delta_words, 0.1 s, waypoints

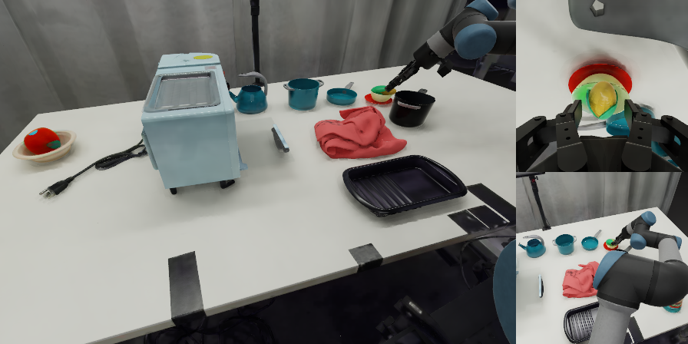R 471 345 905, -48 81 34, -58 -1 -82, 49. Camera 416, -2 63 78, 100 4 0

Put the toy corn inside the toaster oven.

R left 13 down 23 away 10 tipaway 0 open 1
